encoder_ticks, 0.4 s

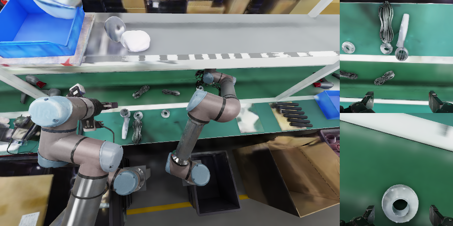R joints 64 -47 72 -114 -91 -40, 725 -415 54, -1 0 -100, -26 97 0, 87. L joints 72 -127 112 -103 -82 -16, 370 269 436, 50 -2 -87, -1 100 -3, 87. Camera 72 4 988, 39 -9 -92, -9 -99 6
2779,1513,2868,747,1018,1589,87,2870,600,3322,873,1111,1865,87

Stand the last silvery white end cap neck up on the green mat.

2779,1551,2883,694,1018,1590,88,2870,600,3322,873,1111,1865,88
